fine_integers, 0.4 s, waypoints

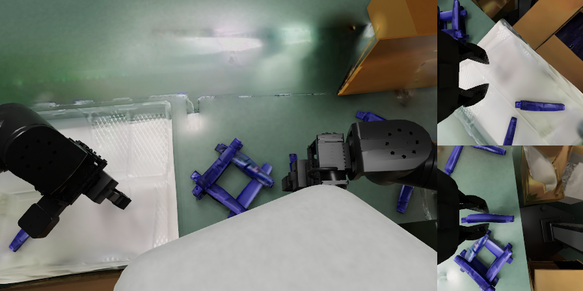R 264 -185 71, 0 -1 -100, 14 99 -1, 30. L 312 246 77, 1 0 -100, 72 69 1, 58. Camera 144 21 869, 30 -4 -95, -13 -99 0
26356,-18533,7060,2204,31309,-84,3044,31160,24630,7688,12266,28824,34,5774

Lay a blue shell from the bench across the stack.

27105,-11811,8510,8057,30332,32,0,29220,37212,7204,12311,28888,-19,5832
